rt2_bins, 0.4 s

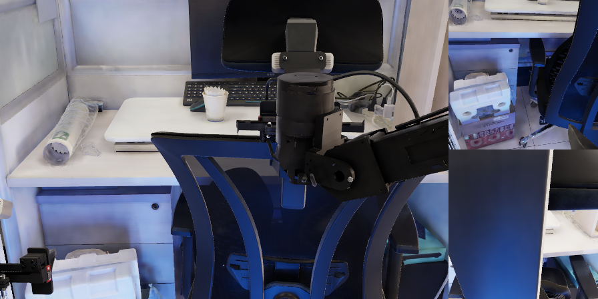R 364 -115 301, 100 -9 -1, -9 -100 2, 37. L 237 277 129, 96 -16 -22, -14 -99 10, 88. Camera -321 -18 510, 93 2 -37, 2 -100 0

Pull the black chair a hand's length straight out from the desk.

0 104 132 128 127 126 127 255 128 128 128 128 128 128 0
